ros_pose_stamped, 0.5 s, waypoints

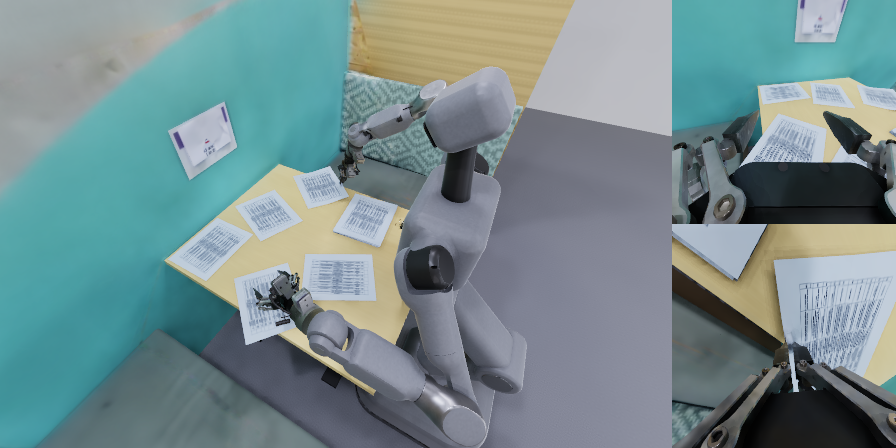R 554 -412 32, 26 4 -97, 63 75 20, 9. L 415 328 214, 92 -28 -28, -28 -96 3, 88. Camera -23 672 991, 34 -61 -72, -87 -49 0
right_pose: {position: {x: 0.5538, y: -0.4124, z: 0.0315}, orientation: {x: 0.346, y: 0.929, z: 0.066, w: 0.115}}
right_gripper: {position: 0.0085}
left_pose: {position: {x: 0.4145, y: 0.3275, z: 0.2138}, orientation: {x: 0.794, y: -0.106, z: 0.591, w: 0.096}}
left_gripper: {position: 0.0882}

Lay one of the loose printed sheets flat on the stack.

right_pose: {position: {x: 0.5562, y: -0.4111, z: 0.0506}, orientation: {x: 0.346, y: 0.928, z: 0.069, w: 0.118}}
right_gripper: {position: 0.0000}
